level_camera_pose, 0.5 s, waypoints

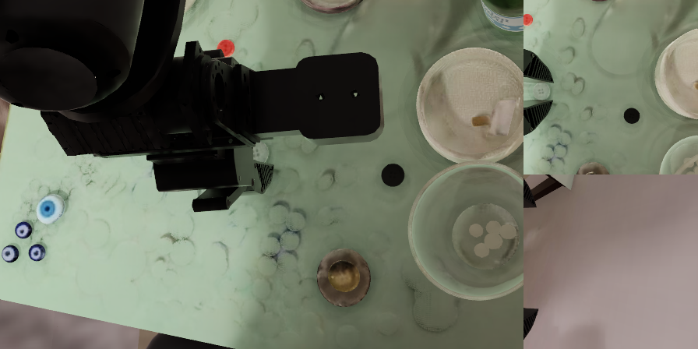R 233 692 243, -1 59 81, 100 -2 3, 94. L -227 846 117, 0 100 0, 4 0 -100, 19. Camera 859, -25 96 11, 97 25 0
R558673311499559581600498503094 L443711279500600500504500400019

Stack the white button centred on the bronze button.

L447706274500600500504500400014
